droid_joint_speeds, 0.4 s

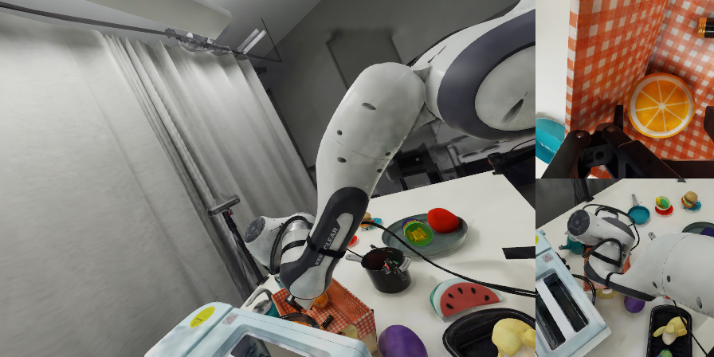R joints 18 56 -18 -74 -16 134 40, 779 -7 45, 16 -42 -89, 37 86 -34, 72. Camera 343 449 469, 66 -75 -6, -69 -58 -44

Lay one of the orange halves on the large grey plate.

[0.02, 0.01, -0.02, 0.01, 0.02, -0.01, 0.01, 0.19]
